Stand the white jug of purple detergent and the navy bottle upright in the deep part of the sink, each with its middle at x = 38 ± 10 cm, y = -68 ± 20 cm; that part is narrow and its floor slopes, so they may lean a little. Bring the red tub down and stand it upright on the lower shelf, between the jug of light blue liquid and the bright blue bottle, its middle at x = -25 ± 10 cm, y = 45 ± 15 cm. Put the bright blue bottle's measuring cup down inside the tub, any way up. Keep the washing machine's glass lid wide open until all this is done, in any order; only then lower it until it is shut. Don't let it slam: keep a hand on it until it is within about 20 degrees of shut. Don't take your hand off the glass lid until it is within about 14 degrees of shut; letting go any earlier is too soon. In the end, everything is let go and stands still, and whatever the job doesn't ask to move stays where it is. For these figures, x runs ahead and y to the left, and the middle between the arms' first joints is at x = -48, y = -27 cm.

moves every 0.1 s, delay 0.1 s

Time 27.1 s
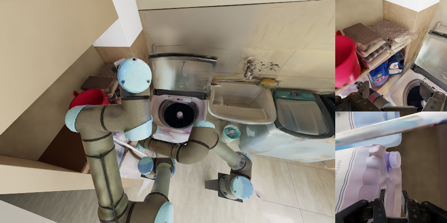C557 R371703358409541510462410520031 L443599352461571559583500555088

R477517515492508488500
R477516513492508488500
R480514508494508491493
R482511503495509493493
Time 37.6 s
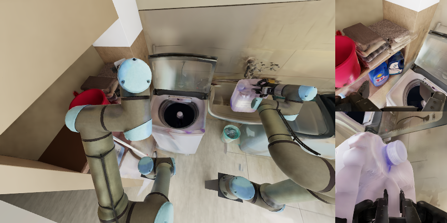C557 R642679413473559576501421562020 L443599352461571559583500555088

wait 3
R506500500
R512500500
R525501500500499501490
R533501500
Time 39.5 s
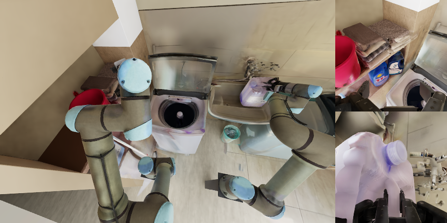C557 R685704442468553578503418557020 L443599352461571559583500555088

R498561515496500501490
R498561513496500501490
R497557513496500501490
R496554513496500502490
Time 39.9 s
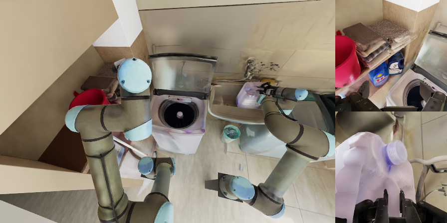C557 R684727446467557576504421561020 L443599352461571559583500555088

R496547514495500502490
R498541515494500503490
R500533516493500503490
R501530516492500503490
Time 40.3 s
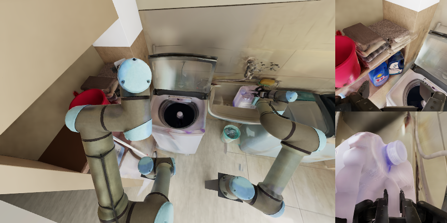C557 R683743452465561571506426567020 L443599352461571559583500555088

R506521511494500502490
R511515506496500501490
R515508501498500501490
R516505500
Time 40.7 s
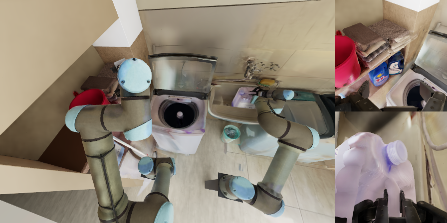C557 R686749455465565567507430571020 L443599352461571559583500555088

R510503499
R505502499
R501502499
R501502499
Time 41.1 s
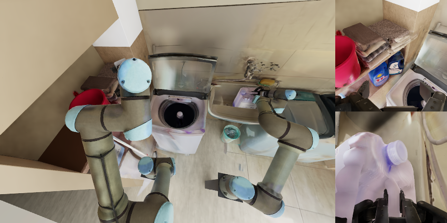C557 R688749455464565567508430571020 L443599352461571559583500555088

R500502499
R500502499
R500502499
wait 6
R502500498499500500514 L486503503500499500494
R504499498499500500506 L472506506499498501494
R506495493499500500507 L457509509498497502488
R500500500 L500500500500500500493
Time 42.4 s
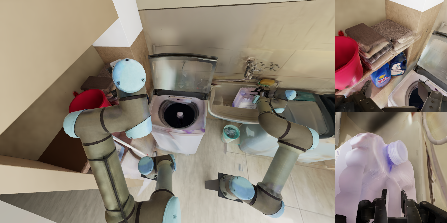C557 R688749454464565567507430571027 L435601354459571557582501557081

R500500500 L500500500500500500494
R497502504 L508498499
R499502501 L487503503
R499502501
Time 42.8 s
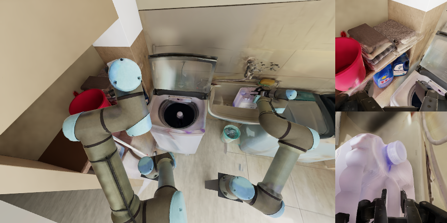C557 R689748454464565567507430571026 L435601354459571557582501557075

R499502501
R499502500
hold
hold
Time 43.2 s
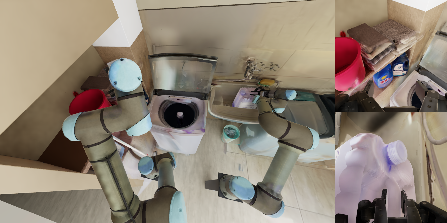C557 R689749454464565567507431572026 L435601354459571558582501557075

hold
R501500499 L486503503499499500495
R503499498 L471506506499498501495
R506496496 L457509508499497501490
R507494494 L455510509499497502494
R510488489 L453510509499497502489
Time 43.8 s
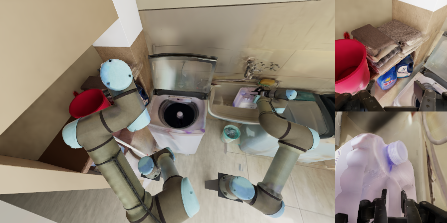C557 R689749454464565566508431572027 L422604356457571555581503559065

R511484485 L453510510498497502494
R504469475498501503500 L453509509498497501489
R495456467496501506500 L453510510498497501494
R485443461493502510508 L454510509499497501490
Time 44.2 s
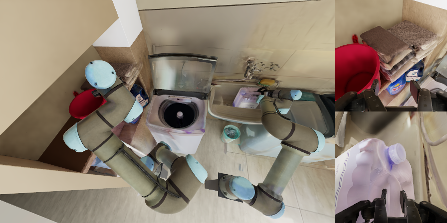C557 R691740445462566565511433574027 L405607360453572552578506562054

R479442462492503511508 L456510509499497502495
R478440462491504513512 L467507507499498501493
R478439463490504513500 L476506506
R481436466489504515507 L489502503
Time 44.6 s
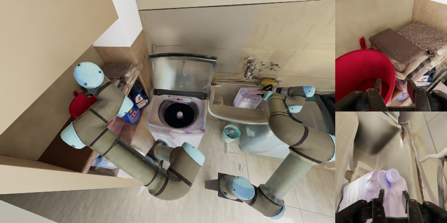C557 R683719432454567559523445580039 L392610362451572550576508564047

R482435468488504517500 L495501501
R485432471486505519505
R486431472485505520500
R488429473485505520506
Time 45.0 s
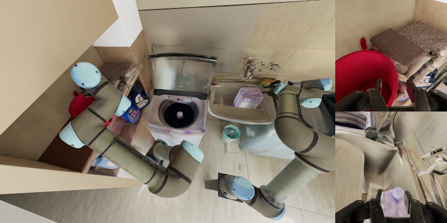C557 R677696421442565549538468587044 L391611363451572550576508564046

R488430473485505521500
R490440478487504518505
R492451483489504514500
R495470489493503509500
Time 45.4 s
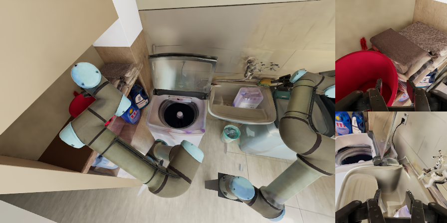C557 R673675412430558542547493588049 L391611362451572550576508564046

R496477491495502507500
R499489495498501504500
R500494498
hold
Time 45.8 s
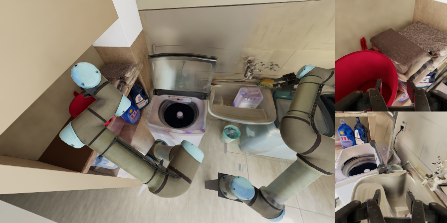C557 R672669410427556541549501587049 L391610362451572550576508564046

hold
R500498500
R500498500
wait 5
L495509506
L491519512
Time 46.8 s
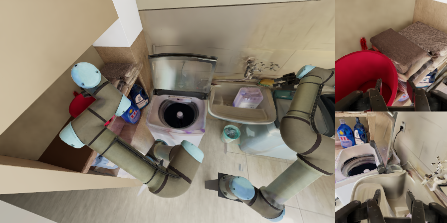C557 R672669410428555541549500587049 L391611363451572550576508564046

L487527517500499500500
L486529517
L486529515
L487529513
